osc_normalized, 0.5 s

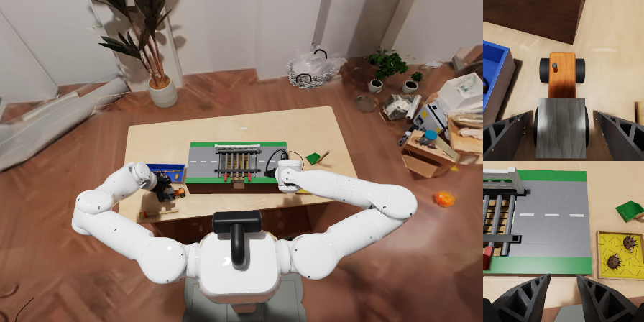R 375 -179 237, 50 -2 -87, -5 -100 0, 27. L 408 332 32, 8 -36 -93, -97 -23 0, 62. Camera -173 -20 1273, 52 0 -86, -4 -100 -2

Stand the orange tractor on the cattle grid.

[-0.001, 0.005, 0.005, 0.003, -0.001, 0.003, 0.32, 0.004, -0.004, -0.001, -0.001, 0.002, -0.011, 0.25]
